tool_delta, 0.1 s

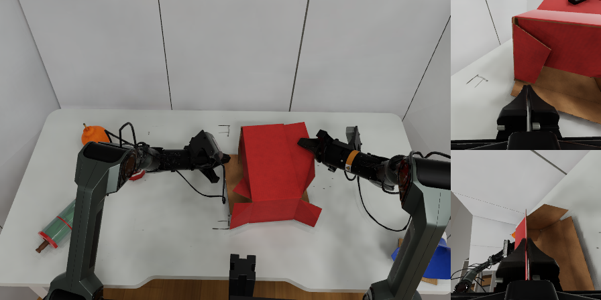R 209 821 665, -73 27 63, 37 93 3, 3. L 0 928 694, 83 44 35, 40 -3 -91, 0. Camera 980, 0 79 62, 100 0 0

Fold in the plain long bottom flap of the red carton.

R500500500500500500497 L490522477500503500500
